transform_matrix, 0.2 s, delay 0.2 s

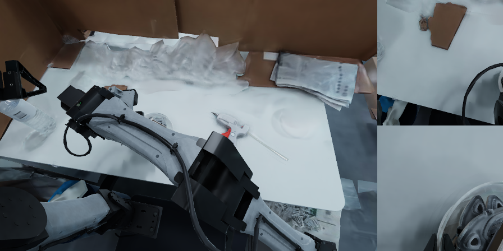R 253 243 88, 40 8 -91, 24 -97 2, 6. L 206 417 301, 45 11 -89, 27 -96 2, 98. Camera 55 -1 556, 42 16 -89, 18 -98 -9
right matrix: 0.883 0.243 0.402 0.253 0.229 -0.970 0.083 0.243 0.410 0.019 -0.912 0.088; gripper: 0.006
left matrix: 0.853 0.266 0.449 0.206 0.244 -0.964 0.108 0.417 0.461 0.017 -0.887 0.301; gripper: 0.098

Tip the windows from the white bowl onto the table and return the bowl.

right matrix: 0.964 0.055 0.260 0.275 -0.033 -0.946 0.323 0.231 0.264 -0.320 -0.910 0.109; gripper: 0.000
left matrix: 0.853 0.266 0.449 0.206 0.244 -0.964 0.107 0.417 0.461 0.018 -0.887 0.301
